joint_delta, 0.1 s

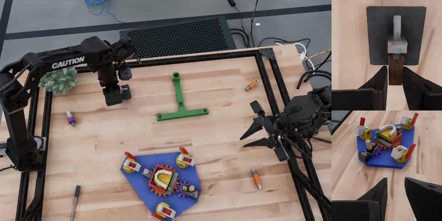R joints 15 24 24 -32 1 1, -48 -237 167, -18 82 -55, 98 21 0, 19. L joints 39 113 84 -61 -1 28, 227 173 60, 1 5 -100, -98 -18 -2, 13. Camera -247 8 884, 41 -3 -91, -10 -99 -2

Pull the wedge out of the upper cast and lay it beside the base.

R500500500500500500499 L504491487504502507490
